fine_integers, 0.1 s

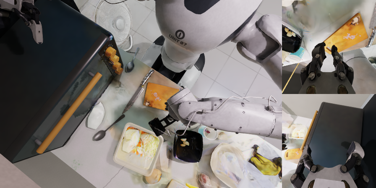R 456 -347 433, 80 20 -56, 26 -97 2, 120. L 337 145 105, 0 0 -100, -36 -93 0, 18. Camera 448 53 771, -15 -10 -98, -56 83 0
45556,-34655,43350,-26665,-3674,-14126,12020,33685,14514,10478,-30870,5754,-10,1772

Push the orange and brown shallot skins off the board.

45556,-34655,43350,-26665,-3674,-14126,12020,34472,9178,9481,-31346,2168,-5,1631
